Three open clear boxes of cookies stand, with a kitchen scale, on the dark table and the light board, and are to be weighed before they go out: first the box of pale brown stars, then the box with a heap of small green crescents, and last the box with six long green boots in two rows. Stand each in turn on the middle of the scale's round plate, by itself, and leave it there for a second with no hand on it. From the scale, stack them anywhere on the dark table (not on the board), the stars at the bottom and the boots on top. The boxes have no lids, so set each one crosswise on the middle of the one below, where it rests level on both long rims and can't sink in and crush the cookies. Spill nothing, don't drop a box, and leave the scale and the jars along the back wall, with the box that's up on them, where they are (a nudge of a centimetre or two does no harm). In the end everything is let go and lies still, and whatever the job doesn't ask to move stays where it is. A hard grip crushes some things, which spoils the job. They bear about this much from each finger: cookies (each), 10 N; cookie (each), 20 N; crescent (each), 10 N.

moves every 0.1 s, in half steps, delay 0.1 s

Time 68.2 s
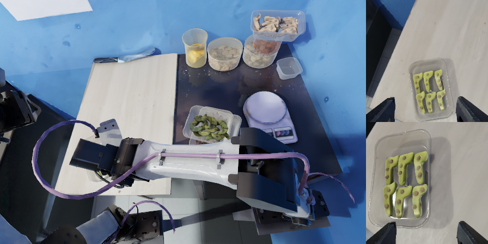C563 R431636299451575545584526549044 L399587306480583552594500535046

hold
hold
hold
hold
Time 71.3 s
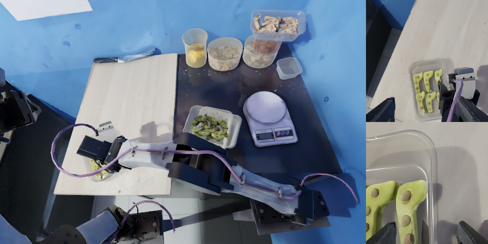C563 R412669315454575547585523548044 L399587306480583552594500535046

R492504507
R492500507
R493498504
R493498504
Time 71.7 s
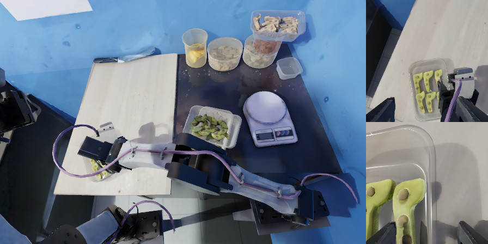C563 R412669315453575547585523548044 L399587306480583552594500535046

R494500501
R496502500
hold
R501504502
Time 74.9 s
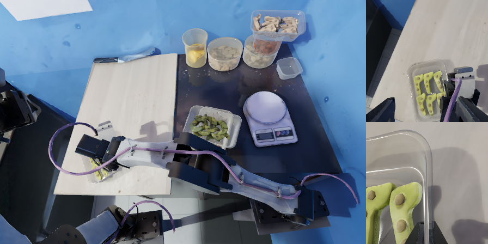C563 R412666314456577545585521548003 L399587306480583552594500535046

R489414502502500511498
R488418503503500512498
R488422503504500514498
R486422504504500514498
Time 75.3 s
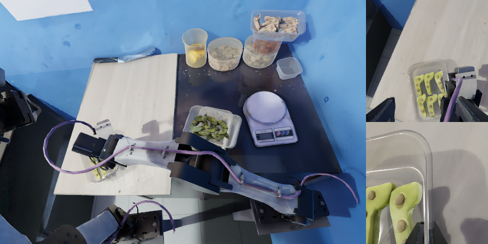C563 R413665314457579545586520548003 L399587306480583552594500535046

R484424505504500514498
R486434504504500514498
R490458503502500511498
R496490500
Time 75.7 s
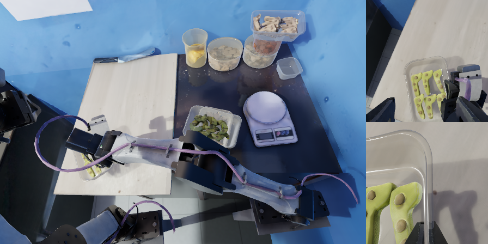C563 R411654315452574546584525548003 L399587306480583552594500535046

R500516500
R502526499
R502526499
R503526501
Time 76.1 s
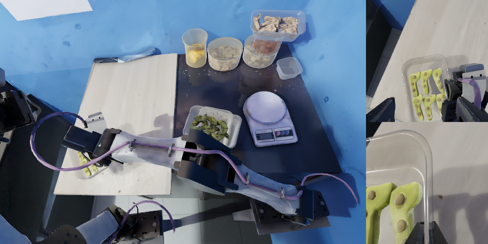C563 R410652315450574546583526549003 L399587306480583552594500535046

R503526501
R504526500
R504526500
R504522500
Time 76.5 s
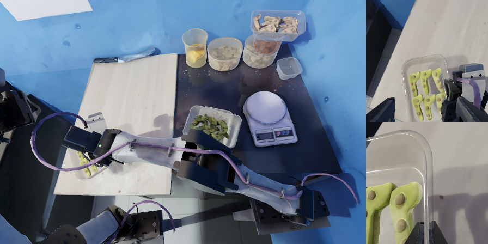C563 R411653315450574546583526549003 L399587306480583552594500535046

R503518501
R501516502
R501516502
R501512502
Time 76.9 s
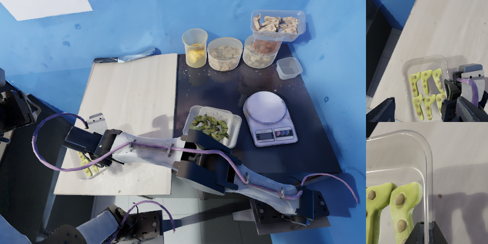C563 R411655315451574546584525549003 L399587306480583552594500535046

hold
R500494500
R500492500
R499492498
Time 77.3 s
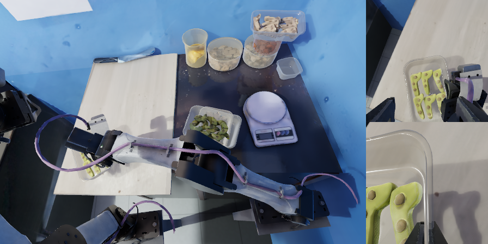C563 R411656315452575545584525548003 L399587306480583552594500535046

R515492503
R529490506500502500498
R558484513500506500498
R570452522504510507498
R569416527506512515498
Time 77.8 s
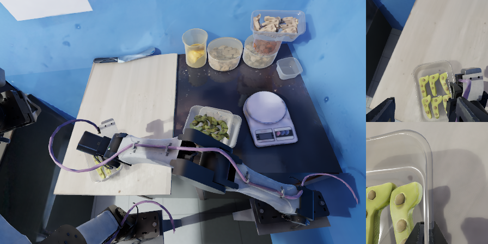C563 R421667315460580544587518546003 L399587306480583552594500535046

R562400531508514521498
R562408531508514521498
R570428529508516518498
R552442523508512514498
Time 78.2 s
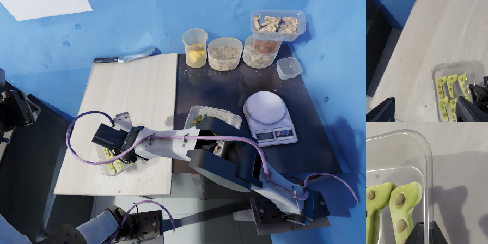C563 R434659319460579547589521541003 L399587306480583552594500535046

R552446523507514512498
R556444525508514514498
R575442526507516512498
R559442526507514512498
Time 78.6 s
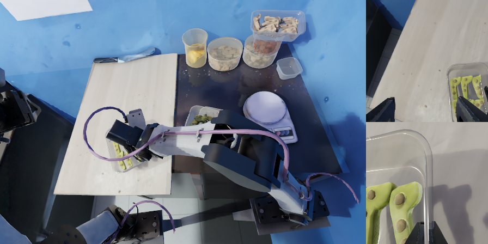C563 R445659321462579549591521537003 L399587306480583552594500535046

R555438528510514513498
R561444525510514513498
R580452523508516509498
R561454522507514508498
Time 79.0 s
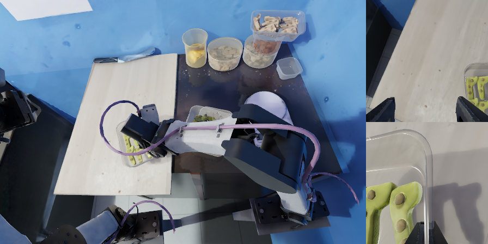C563 R456657324464578551592522531003 L399587306480583552594500535046

R559450526508514509498
R563452526508514509498
R582458522507514508498
R565460520507512508498
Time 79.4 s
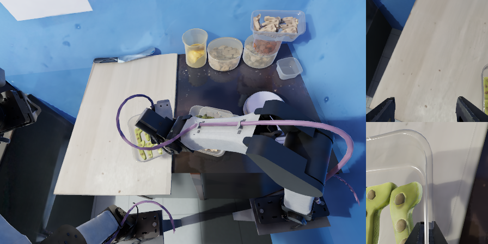C563 R467655327468578554594522525003 L399587306480583552594500535046

R561458522508512509498
R562460520507512508498
R580464518506512506498
R563466517506510506498
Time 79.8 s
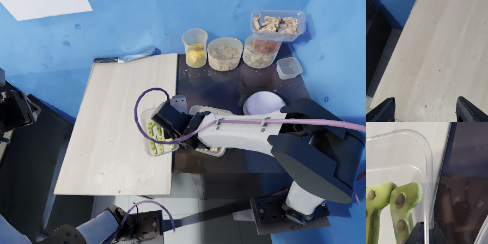C563 R479653330471577557596523518003 L399587306480583552594500535046

R563466517506508506498
R563470517506506506498
R578474515505508504498
R561472513506506503498
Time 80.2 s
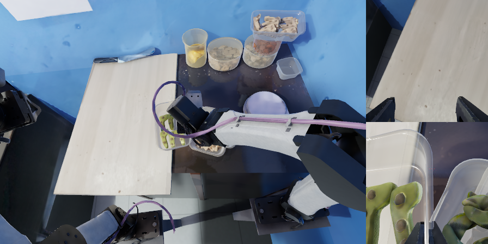C563 R491651334475577559597523511003 L399587306480583552594500535046

R559472514507506505498
R561474513506504503498
R577478513505506504498
R561476513505504504498
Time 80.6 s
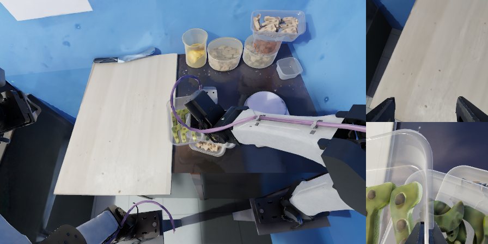C563 R502650336478576561597524505003 L399587306480583552594500535046

R558478513506504503498
R560480512505504501498
R574484513504506502498
R560482512504504502498
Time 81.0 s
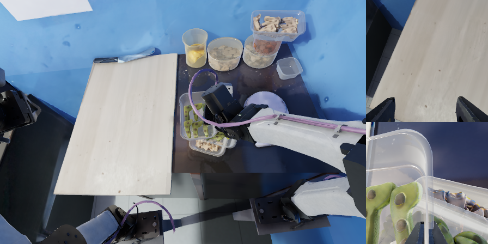C563 R514649339481576562597524499003 L399587306480583552594500535046

R559482510505502501498
R561486509505502501498
R573488511504504502498
R557486511
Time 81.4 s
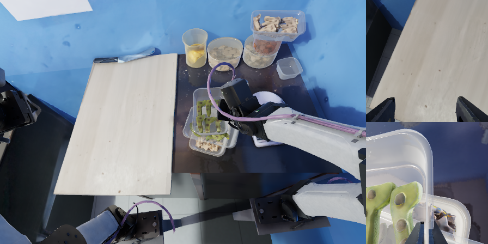C563 R526649342485576563597524493003 L399587306480583552594500535046

R554482513505502501498
R557484511505500501498
R570486513505502501498
R557486511505502501498
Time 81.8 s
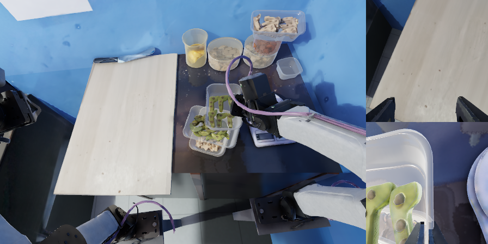C563 R538649345489576564596525487003 L399587306480583552594500535046

R551484512505500501498
R554484513505500501498
R566484515507502500498
R554484513507500500498
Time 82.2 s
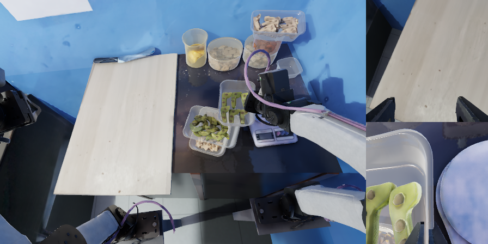C563 R550649347493577564595525481003 L399587306480583552594500535046

R551484512507498500498
R553486516507498500498
R565488520507500500498
R552488518507500500498
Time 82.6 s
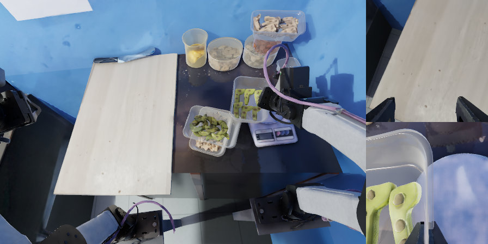C563 R561649349497576565594525475003 L399587306480583552594500535046

R547496521507500500498
R549502525507500500498
R562506531507502500498
R548500528509500499498
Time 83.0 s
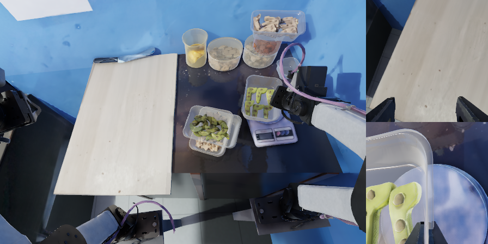C563 R572653350500577563592525470003 L399587306480583552594500535046

R530506529511498498498
R514508529513496499498
R511518526512496500498
R510524517509498499498
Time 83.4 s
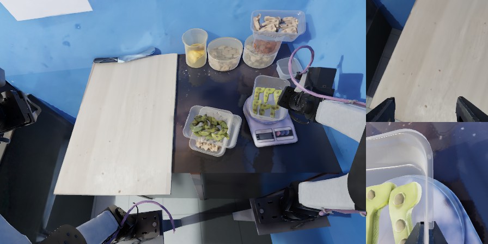C563 R577657353501576564591525468003 L399587306480583552594500535046

R509522511506498499498
R505516509506496499497
R502512508506496499498
R499510505506496499497
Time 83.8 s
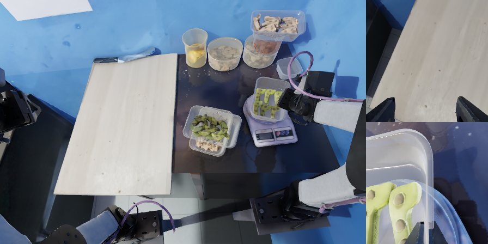C563 R580661354503576565591525467003 L399587306480583552594500535046

R495514503504496500497
R494514501504496500498
R494514501504496500498
R494510501504496500498
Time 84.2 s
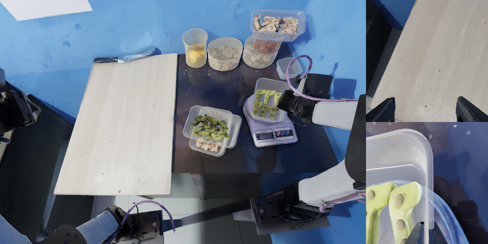C563 R580664354503576565591525467003 L399587306480583552594500535046

R495504503504496500498
R495500503504496500498
R493500500
R493500500
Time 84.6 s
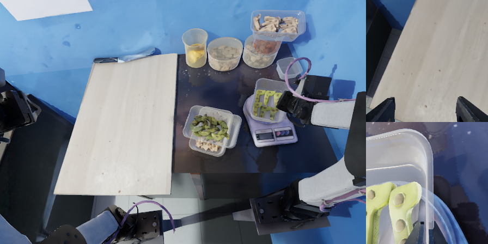C563 R580665354503575566591525467003 L399587306480583552594500535046

R492500498
R493500500
R495498499
R496498500
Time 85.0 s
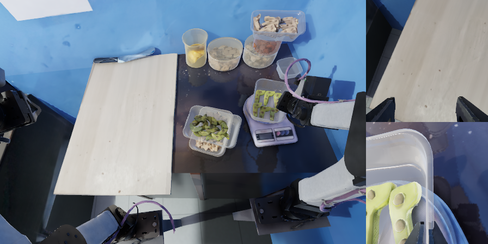C563 R579665354502574567591526468003 L399587306480583552593500535046

hold
hold
hold
hold
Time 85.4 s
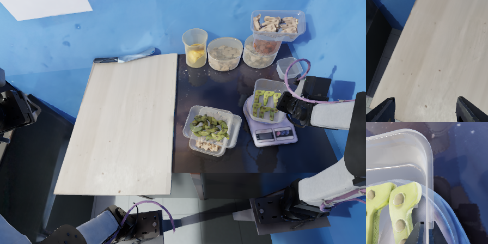C563 R579665354502574567591526469003 L399587306480583552593500535046

hold
R502498499500500500540
R502498499500500500540
R500496500500500500529
R500496500
R503486498
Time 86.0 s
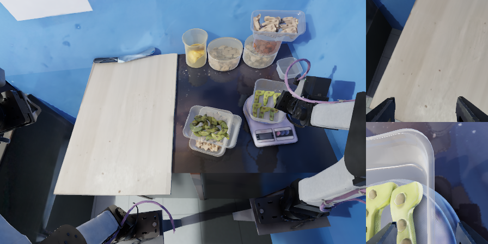C563 R579665354501574567591526469044 L399587306480583552593500535046

R508476498
R511460496
R516446495
R520434498
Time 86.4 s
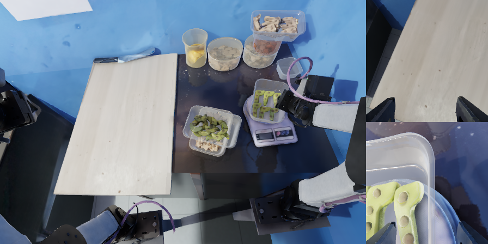C563 R580661353501574567591526469044 L399587306480583552593500535046

R520426498
R511452496
R505478493494498501500
R499502491492498502500
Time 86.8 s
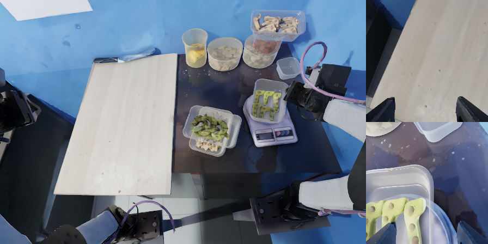C563 R582651354502572569592526470044 L399587306480583552593500535046

R500506493492500502500
hold
R503498501
R504496502
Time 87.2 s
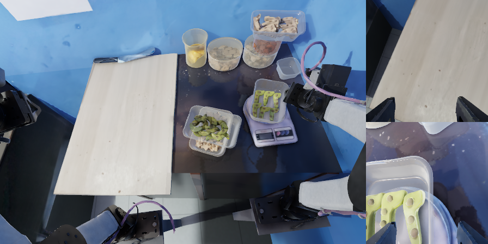C563 R582652352501574567592526469044 L399587306480583552593500535046

R503494505
R502498503
hold
hold
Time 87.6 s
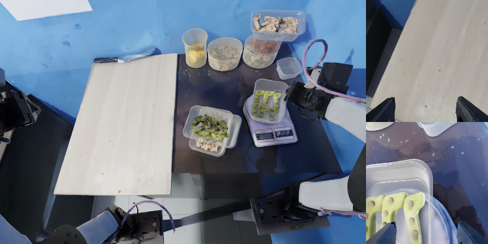C563 R582651353501574567591526469044 L399587306480583552593500535046

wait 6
R498514501
R495524503
R490538503
R490544503
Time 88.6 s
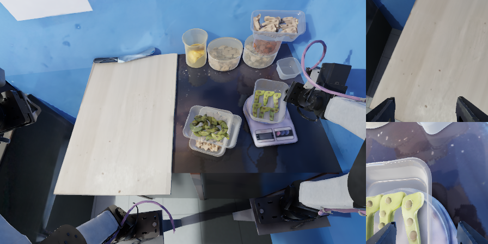C563 R582653354501575567591526469044 L399587306480583552593500535046

R488546500
R487538501
R489528502
R492520502
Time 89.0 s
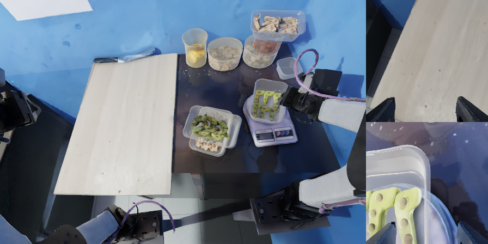C563 R581660354500575566592526470044 L399587306480583552593500535046

R493520500
R494522497
R491524496
R491526496
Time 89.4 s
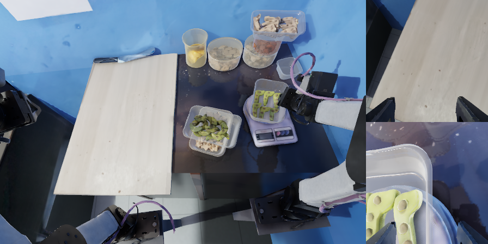C563 R580662355501574567592526470044 L399587306480583552593500535046

R493520495
R494514494
R496510493
R495508491
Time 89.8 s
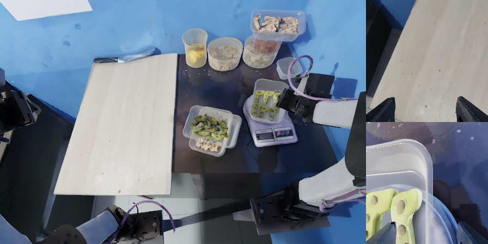C563 R580663355501574567592526470044 L399587306480583552593500535046

R495510491
R495510491
R498504497
hold
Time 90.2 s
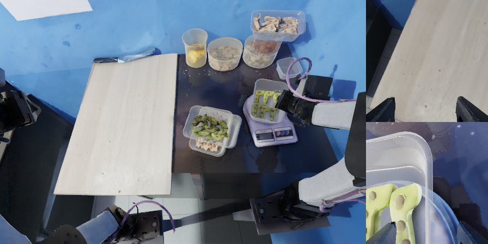C563 R579664354501574567591526469044 L399587306480583552593500535046

hold
hold
hold
hold
R499502498500500500460
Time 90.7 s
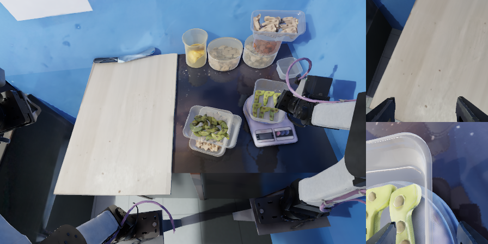C563 R579664354502574567591526469044 L399587306480583552593500535046

R499502498500500500460
R499502498500500500476
hold
hold
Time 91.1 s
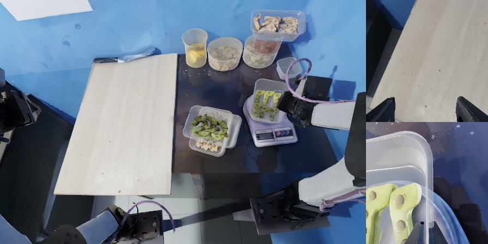C563 R579664354502574567591526469003 L399587306480583552593500535046

hold
R500500500
hold
R500486500
R500474500
R500452500
R500432500
R501408506
R502392515
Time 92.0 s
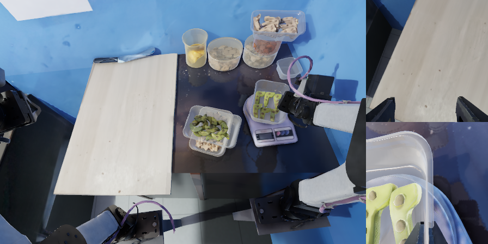C563 R579660352502576565591526468003 L399587306480583552593500535046

R501416513
R500446507
R498474501
R500480500
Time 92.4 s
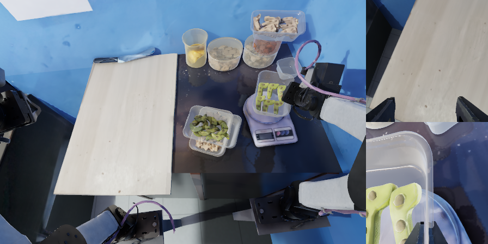C563 R579653353502576565591526468003 L399587306480583552593500535046

R500474507
R502470511506500499497
R503468512506500499497
R503470512509500499497
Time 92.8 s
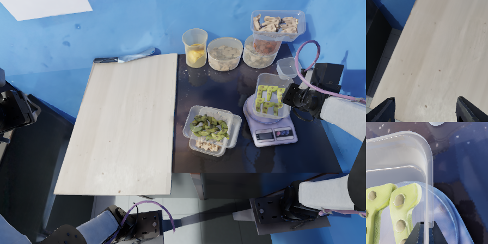C563 R579652353501576565591526468003 L399587306480583552593500535046

R501480509506500499497
R501494502
hold
hold
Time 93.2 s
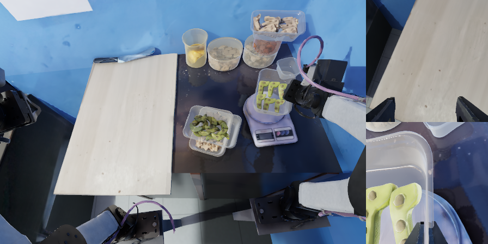C563 R579649354502574567591526469003 L399587306480583552593500535046

hold
R488498495
R475496489
R451490475
R434488462
R436498454495502503497
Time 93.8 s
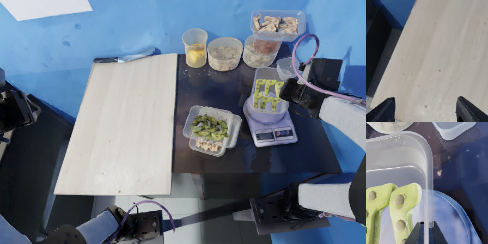C563 R572645354501572570592526472003 L399587306480583552593500535046

R438508448492504502497
R441514446489508502497
R439516443488508500497
R439514443488510500497
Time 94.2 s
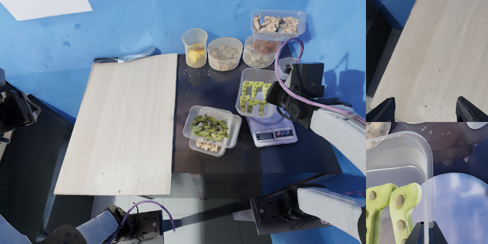C563 R559642348498571570593528475003 L399587306480583552593500535046

R444514442490512499497
R447518445489512497497
R449522444491512496497
R453522446491514496497
